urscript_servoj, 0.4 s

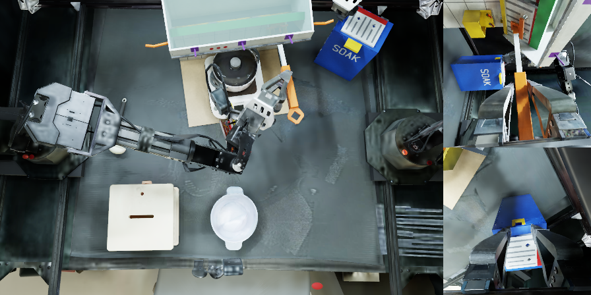R joints -58 0 10 1 78 -20, 294 -274 182, 1 0 -100, 81 -59 1, 29. L joints -9 36 -8 -81 -74 -30, 106 -120 224, 87 -49 0, 1 2 100, 17. Camera -177 14 870, 20 0 -98, 2 -100 0
servoj([-1.0067, 0.0072, 0.1745, 0.0116, 1.3655, -0.3483]) # right
rq_move(140) # right
servoj([-0.1609, 0.6297, -0.1359, -1.4108, -1.2876, -0.5272]) # left
rq_move(185) # left

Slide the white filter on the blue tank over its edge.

servoj([-1.0290, -0.0266, 0.2304, 0.0147, 1.3467, -0.3689]) # right
servoj([-0.2526, 0.6487, -0.2434, -1.5262, -1.3062, -0.4570]) # left
rq_move(255) # left
